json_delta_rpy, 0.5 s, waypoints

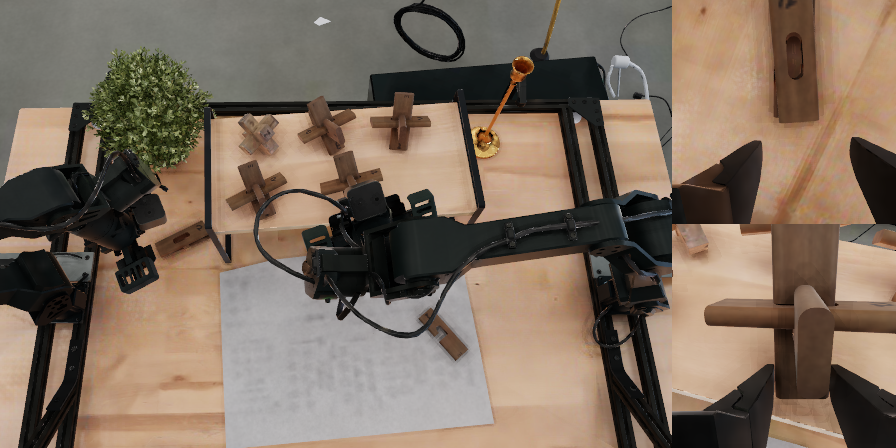R 101 -18 183, 75 21 -63, 31 -95 6, 28. L 85 324 64, 8 -17 -98, -91 -41 0, 45. Camera -201 26 926, 35 -2 -94, -2 -100 1

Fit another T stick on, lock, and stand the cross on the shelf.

{"right": {"position": {"x": 5.4, "y": 0.3, "z": -4.7}, "rotation": {"roll": 0.2, "pitch": -0.4, "yaw": -1.9}, "grip": 0.00}, "left": {"position": {"x": 9.8, "y": 1.0, "z": -4.8}, "rotation": {"roll": 0.5, "pitch": 0.4, "yaw": 3.5}, "grip": 0.58}}
